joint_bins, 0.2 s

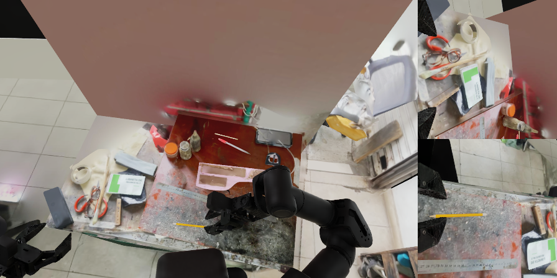R joints -57 -51 36 -138 -105 87 -6, 265 -47 114, 0 58 -82, 98 -17 -12, 29. L joints 23 25 71 -152 -4 75 -94, 274 440 170, 76 -31 -57, -38 -93 0, 95. Camera 79 -38 1092, 48 -3 -88, -6 -100 0

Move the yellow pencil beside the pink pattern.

54 174 220 160 75 117 74 76 128 128 128 128 128 128 128 255
